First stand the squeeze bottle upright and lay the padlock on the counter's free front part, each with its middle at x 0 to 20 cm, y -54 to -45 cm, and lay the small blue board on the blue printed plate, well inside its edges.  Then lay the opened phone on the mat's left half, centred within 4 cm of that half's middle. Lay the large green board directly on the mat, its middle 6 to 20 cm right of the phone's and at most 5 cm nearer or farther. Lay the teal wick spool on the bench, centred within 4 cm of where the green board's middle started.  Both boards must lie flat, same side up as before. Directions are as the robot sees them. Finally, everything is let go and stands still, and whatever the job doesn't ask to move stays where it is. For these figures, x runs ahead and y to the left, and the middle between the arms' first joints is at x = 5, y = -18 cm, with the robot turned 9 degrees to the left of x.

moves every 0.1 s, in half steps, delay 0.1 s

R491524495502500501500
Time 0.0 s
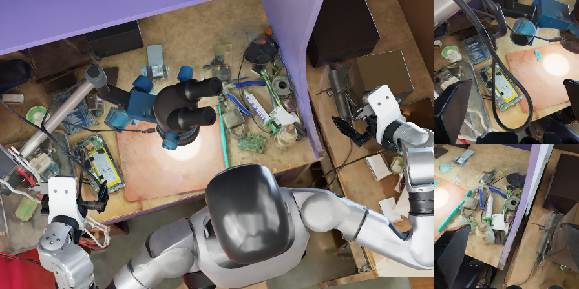C575 R566751338451560563580502561081e590730266 L436754302509559580599500489082e444750239

R484546491503500503500
R471568486503498503500
R467578483503496503500
R471566484
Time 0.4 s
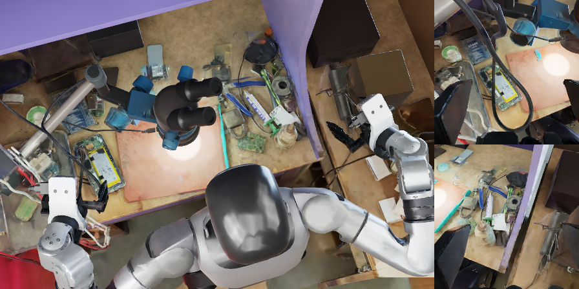C575 R564759337450557566580502559081e589735263 L436754302509559580599500489082e444750239

R469568483503496503500
R467572483
R469566485503496503500
R465566484504494501500
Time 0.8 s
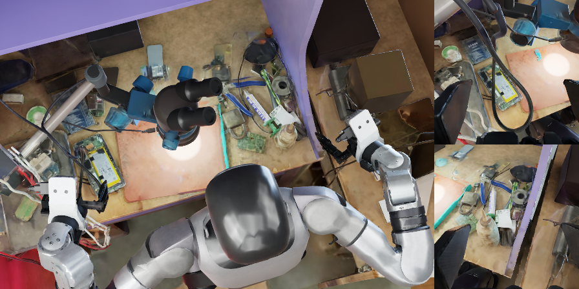C575 R561770335450554567581502559081e587745259 L436754302509559580599500489082e444750239

R466572482504496501500
R466564482504494501500e481528484
R464562482504492501500e481524486
R465558484503494503500
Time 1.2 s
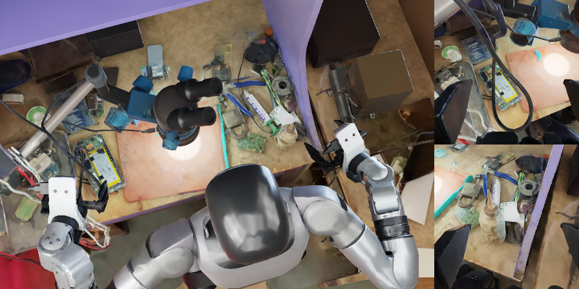C575 R557782333449552569581501559081e583752256 L436754302509559580599500489082e444750239

R467556485503496503500
R472536488503494503500
R476528489503494503500
R476522489503494503500
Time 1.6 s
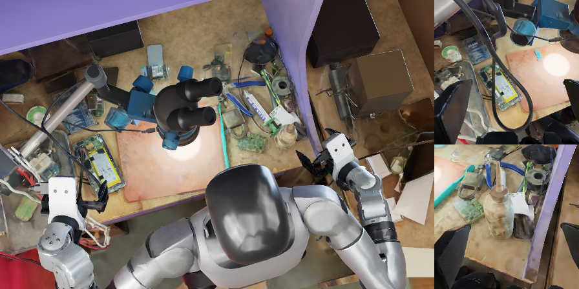C575 R554791331449550570581500559081e579757254 L436754302509559580599500489082e444750239

R476522489503496503500
R477518492503494503500
R479514494503494503500e499502502
R483506495e504498501
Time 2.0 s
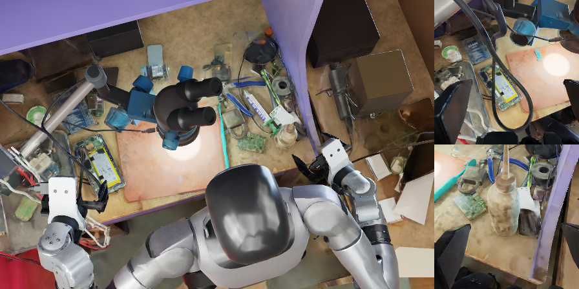C575 R552796330448549570580500559081e577759254 L436754302509559580599500489082e444750239

R483504495
R483506493
R481510493
R481506495
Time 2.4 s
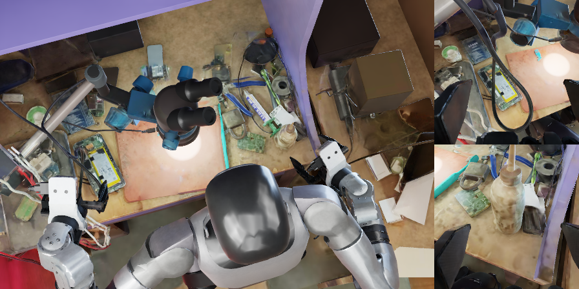C575 R551798329448549570580500560081e577760254 L436754302509559580599500489082e444750239

R484500498
R486496498
R486494498
R486492498
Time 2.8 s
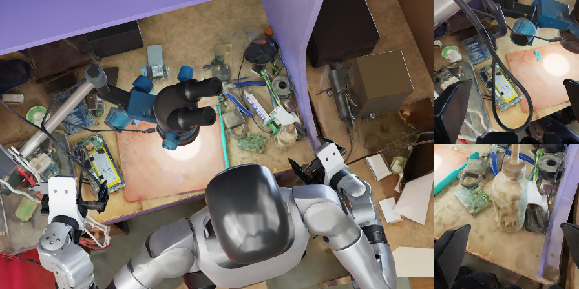C575 R551800329448549569580500560081e577760254 L436754302509559580599500489082e444750239

R486492498
R488490499
R488490499
R488492499
R488492499
R488492499
R488490499
R486490498
R486490498
R486492498
R486490498
R486490498
R486490498
R486490498
R486492498
R490494497
R494496498
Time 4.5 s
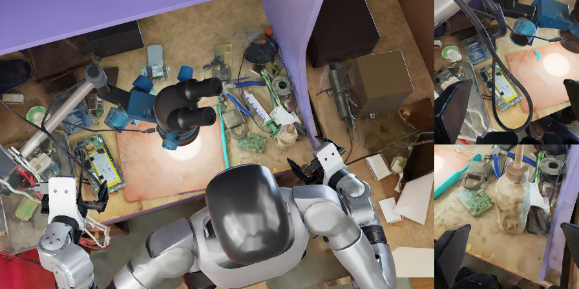C575 R550799329447548569579500561081e577761254 L436754302509559580599500489082e444750239

R494496498
R496498499
R496498499
R496498499
R486504513
R477510525
R470516533
R471520531
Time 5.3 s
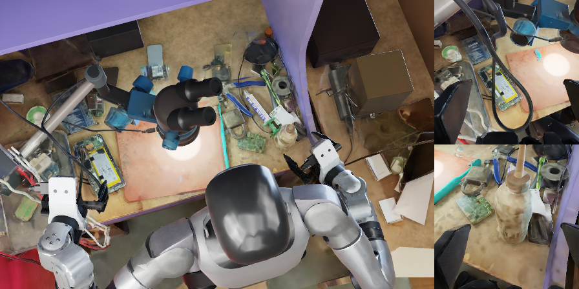C575 R547799332446547570579500561081e577763256 L436754302509559580599500489082e444750239

R471522531498500501500
R471524529
R478518521
R484514512
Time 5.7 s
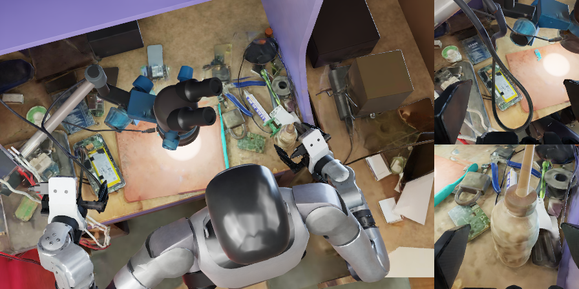C575 R542803338446546570579500561081e577769262 L436754302509559580599500489082e444750239

R490508506
R493504504
R493502502
R493500502
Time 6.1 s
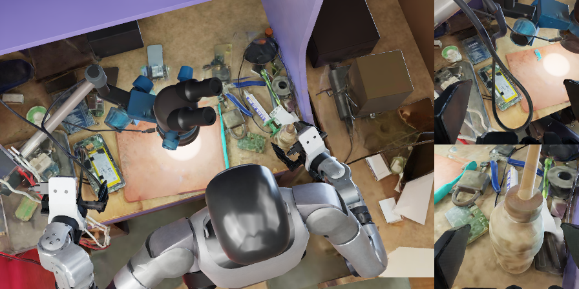C575 R541804340446548570579501561081e576771264 L436754302509559580599500489082e444750239

R494498500502498501460
R496498501502498501460
R496498501502498501460
R496496501500498500460
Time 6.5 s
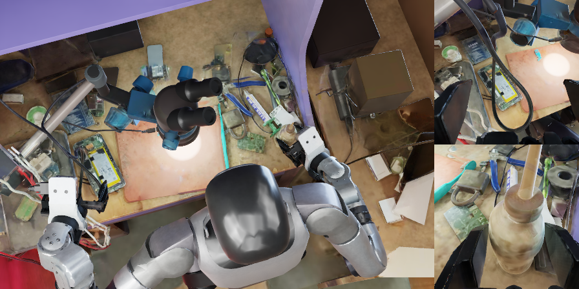C575 R541804340446548570580501561044e576771264 L436754302509559580599500489082e444750239

R494496500500498500460
R494496500500498500460
R496496501502498501460
R497482497
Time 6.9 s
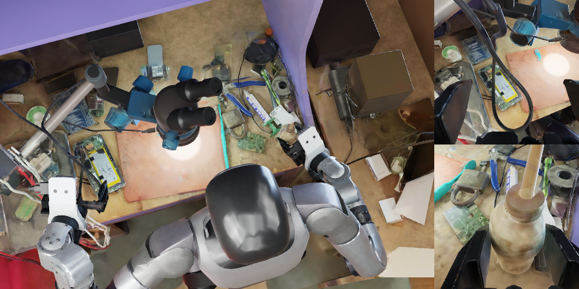C575 R541804340447548570580501561040e576771264 L436754302509559580599500489082e444750239

R500468494
R503454490
R502446492
R499460496
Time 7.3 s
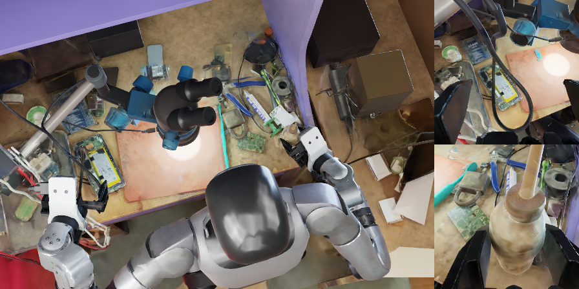C575 R543801338447549570580500560040e577769263 L436754302509559580599500489082e444750239

R494476500
R493490502
R494492500
R494492500
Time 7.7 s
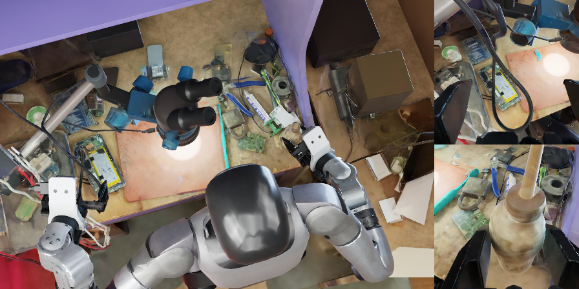C575 R543798338447548570580500561040e578767262 L436754302509559580599500489082e444750239

R494492500
R494492500
R494492500
R493492502
R493492502
R496494501
R496494501
R496494501
R496494501
R496496501
R496496501
R496496501
R496496501
R496496501
R496498501
R496498501
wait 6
R512498478
R524498457500498500490
